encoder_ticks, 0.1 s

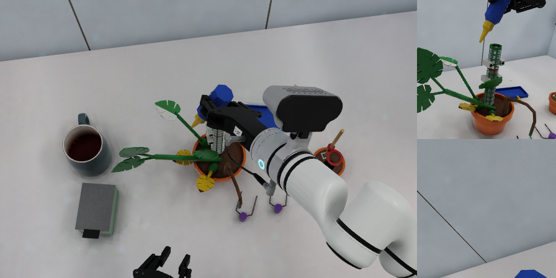R joints 31 111 -113 -123 10 77 65, 440 -27 285, 75 40 -53, 10 -86 -50, 30. L joints 49 -101 145 121 -13 -6 14, 229 63 160, 75 -47 -46, -48 -87 10, 29. Camera 102 23 1030, 35 -4 -94, -11 -99 0
2403,3316,762,648,2163,2924,2792,30,2603,894,3701,3421,1900,1982,2211,29

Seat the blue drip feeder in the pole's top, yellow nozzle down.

2453,3306,745,651,2141,2973,2807,0,2636,869,3713,3418,1940,1967,2245,29
